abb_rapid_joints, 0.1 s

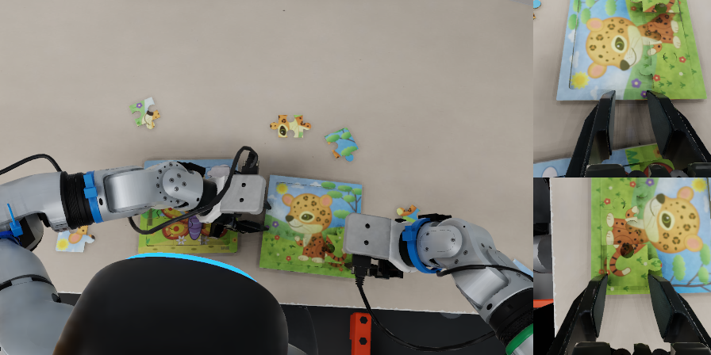R joints -27 -91 46 -24 34 7 49, 184 -151 23, 1 57 -82, 100 0 2, 38. L joints -56 52 -68 -19 -46 30 -24, 216 -17 15, 1 -74 -67, -100 -2 1, 29. Camera 64 -44 672, 31 4 -95, 14 -99 0
T_ROB_R: MoveAbsJ [-26.9,-91.5,45.5,-23.9,34.2,7.5,48.6], vmax, fine, tool0;
T_ROB_R: g_MoveTo 38.5;
T_ROB_L: MoveAbsJ [-55.6,52.0,-68.5,-18.9,-46.2,30.1,-23.8], vmax, fine, tool0;
T_ROB_L: g_MoveTo 29.1;

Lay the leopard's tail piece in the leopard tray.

T_ROB_R: MoveAbsJ [-26.6,-90.9,46.1,-24.1,34.4,7.6,48.7], vmax, fine, tool0;
T_ROB_R: g_MoveTo 34.5;
T_ROB_L: MoveAbsJ [-55.2,52.1,-69.5,-18.6,-46.2,31.3,-23.8], vmax, fine, tool0;
T_ROB_L: g_MoveTo 30.1;
